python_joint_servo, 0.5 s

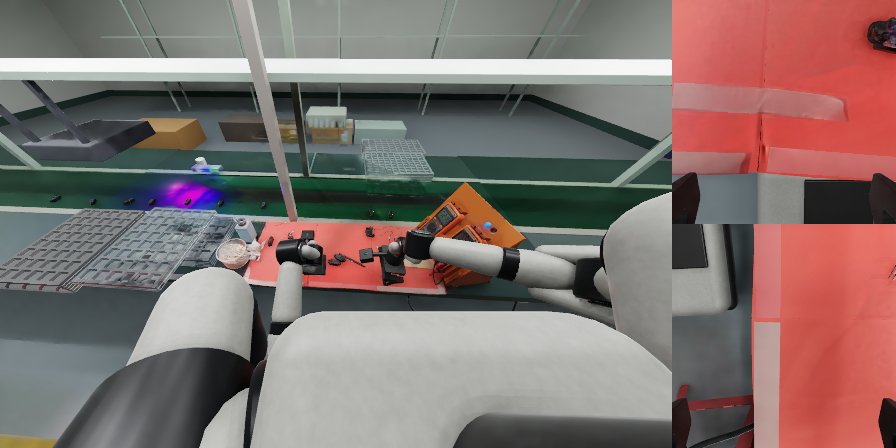R joints -30 48 -64 -117 -17 55 -52, 400 -109 97, 1 12 -99, 100 -4 1, 82. L joints 25 5 -5 -136 15 90 20, 416 156 102, 37 0 -93, 0 -100 0, 73. Torso joints 699. Base. Camera 62 61 694, 69 0 -72, 0 -100 0
right.servo_j([-0.516, 0.831, -1.115, -2.039, -0.297, 0.955, -0.909])
right.gripper.move(0.082)
left.servo_j([0.428, 0.079, -0.094, -2.370, 0.255, 1.563, 0.343])
left.gripper.move(0.073)
torso.move(0.699)
base.move(0.000, 0.000, 0.000)

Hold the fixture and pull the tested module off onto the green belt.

left.gripper.move(0.074)
base.move(0.025, -0.002, 0.004)
